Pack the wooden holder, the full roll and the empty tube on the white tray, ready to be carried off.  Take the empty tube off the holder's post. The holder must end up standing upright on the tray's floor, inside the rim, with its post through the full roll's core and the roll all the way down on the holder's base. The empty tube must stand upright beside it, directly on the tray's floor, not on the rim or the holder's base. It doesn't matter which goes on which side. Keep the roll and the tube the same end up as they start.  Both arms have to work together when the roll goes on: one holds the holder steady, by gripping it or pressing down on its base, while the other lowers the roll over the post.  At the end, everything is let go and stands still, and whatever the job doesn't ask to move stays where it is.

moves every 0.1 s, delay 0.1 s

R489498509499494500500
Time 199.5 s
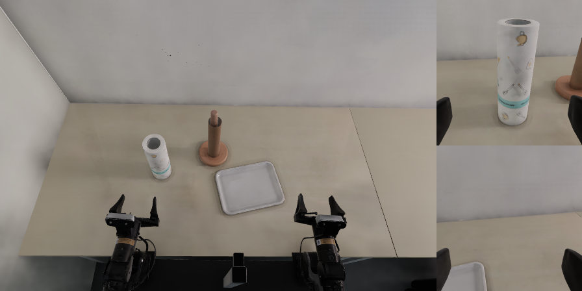C560 R583714324504513599600508495100 L437715325508519598600501492100

R479496518498489500500
R461489531497482499464
R448482540498478498464
R439475545500477498479
R436472546501478498500
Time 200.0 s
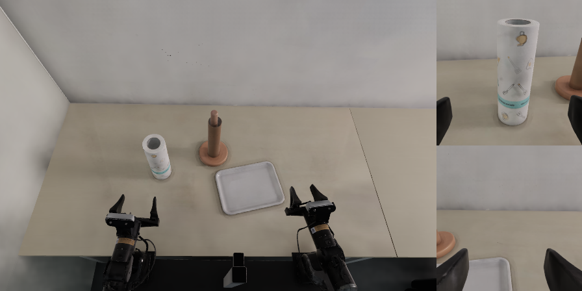C560 R570713334482520596598507517066 L437715325508519598600501492100

R436473546501482498500
R436476545500484497500
R435478545500485496500
R436479545500487497500
R436479545500488497500
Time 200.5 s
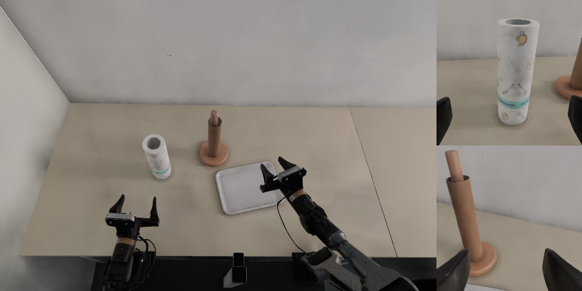C560 R544704353459524588591505541065 L437715325508519598600501492100

R435481544499489496500
R436483543498490496500
R436485542498491495500
R447489535498493495500
R457492528499495496500
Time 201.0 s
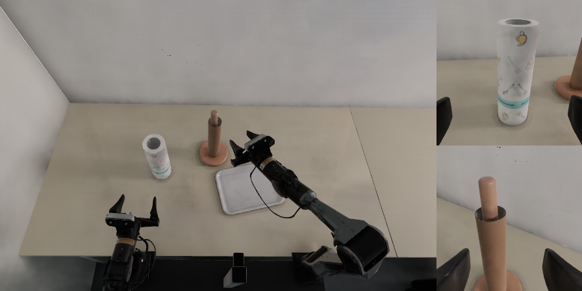C560 R520697371449527582585502552065 L437715325508519598600501492100

R475497516499497497500
R487500507
R495501502
R497501501
R497500501
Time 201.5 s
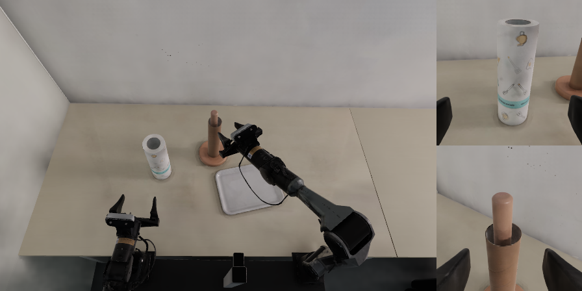C560 R509695377447530579583499556065 L437715325508519598600501492100

R497500501
R497500501
R497500501
R497500501
R497500501
R497500501
R497500501
R497500501
R498500501
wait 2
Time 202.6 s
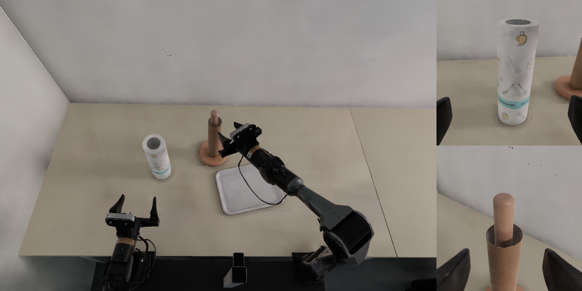C560 R509695378446530579583499556065 L437715325508519598600501492100

hold
R491502509
R483503518
R477503527
R474503532
R476501532
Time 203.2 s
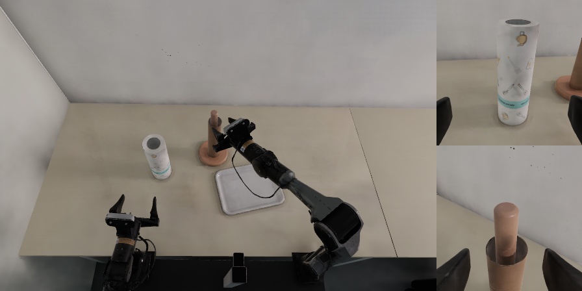C560 R503696384446530579582499557065 L437715325508519598600501492100

R478501530
R486501519500499500460
R494500509500499500460
R499500502500500500460
R501499501500500500471
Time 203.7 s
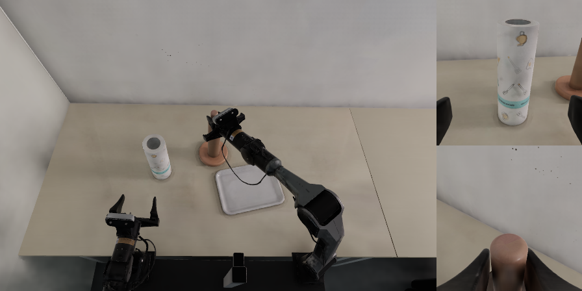C560 R496697393446531578582500557027 L437715325508519598600501492100

R502498501500500500476
R502498501500500500476
R501499500500500500476
hold
R502499501
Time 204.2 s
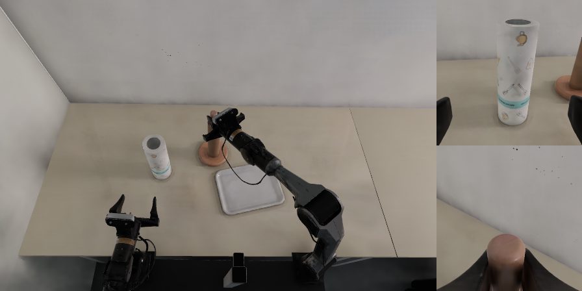C560 R496697393446531578582500557025 L437715325508519598600501492100

R502489501502500501490
R502479501504500503490
R501467500505500503490
R501456500505500503490
R504443496506500503490
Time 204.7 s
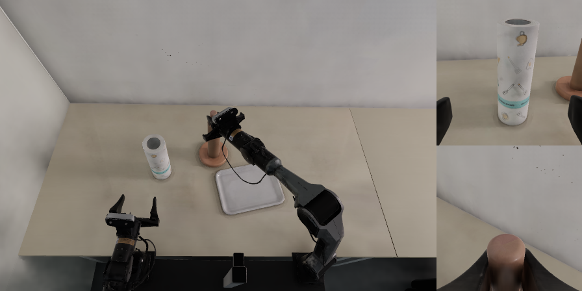C560 R496696393446533577582500557025 L437715325508519598600501492100

R508432492507500504490
R517437479508500505490
R526446469508500505490
R533460459507501505490
R537473454506501504490
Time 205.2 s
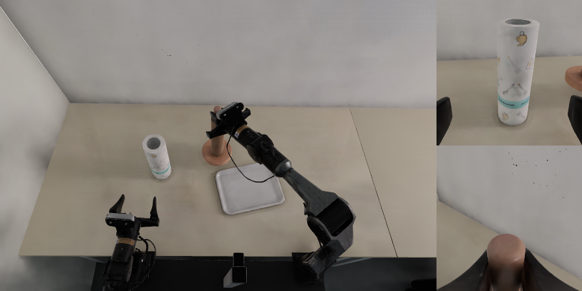C560 R499684389446532578582499558025 L437715325508519598600501492100

R537479453506501504490
R537478454507501505490
R531476461508500505490
R526475467508500505490
R522476473508500505490
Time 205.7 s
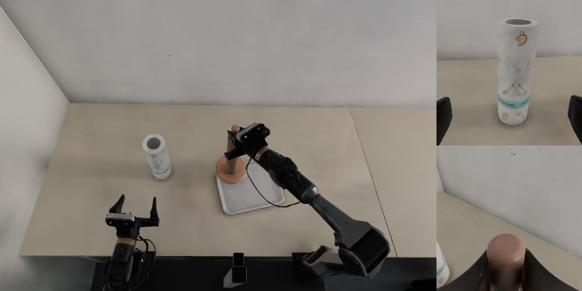C560 R514684368446534577582500557025 L437715325508519598600501492100

R520477476508500505490
R519480477508501505490
R519481478507501505490
R519484478507501505490
R518486479507501504490
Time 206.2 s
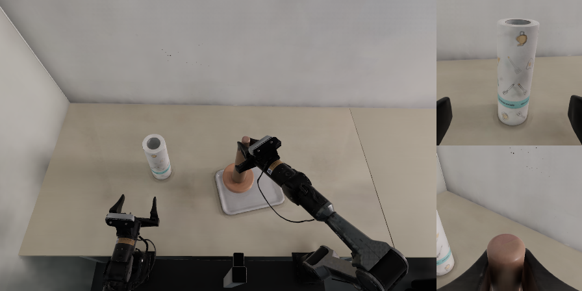C560 R521684358446532578582500557025 L437715325508519598600501492100

R515493483507501504490
R511497488507500504490
R507493494507501504490
R504486497507501505490
R503479499508501505490
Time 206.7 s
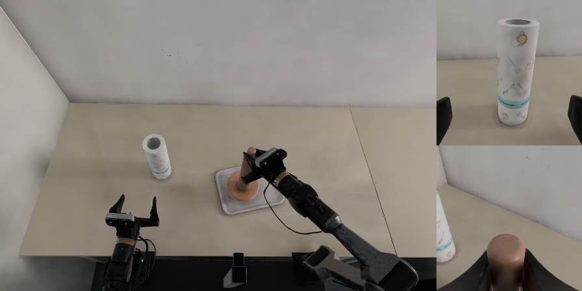C560 R525689353446533578582500557025 L437715325508519598600501492100

R503477500508501505490
R503478500508501505490
R503479500507501505490
R503479500507501505490
R503479500507501504490
